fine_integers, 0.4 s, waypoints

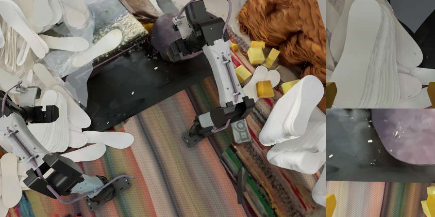R 271 -298 316, 46 -1 -89, -3 -100 -1, 94. L 373 293 226, 34 -21 -92, -52 -86 0, 94. Camera -113 43 1023, 29 -19 -94, -54 -84 0
27076,-29791,31618,30527,-441,7390,9400,37340,29272,22648,28613,-7983,5879,9400

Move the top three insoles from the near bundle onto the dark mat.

27076,-29791,31619,30527,-441,7391,9400,44558,29573,16735,26567,-12226,6282,9400
